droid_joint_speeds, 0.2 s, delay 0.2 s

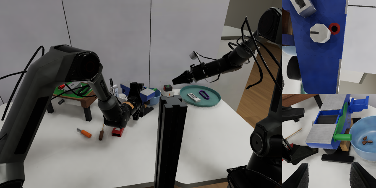R joints -13 106 -58 76 63 -107, 393 -202 185, 37 80 -46, 76 -55 -34, 41. L joints -45 134 -57 -15 -62 -91, 410 -49 115, 83 -54 -14, 17 0 99, 99. Camera -224 70 498, 85 -16 -50, -18 -98 0

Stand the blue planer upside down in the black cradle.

[0.00, 0.00, 0.00, 0.00, 0.00, 0.00, 0.58, 0.54, -0.02, 0.03, 1.09, -0.04, -0.18, 0.70]
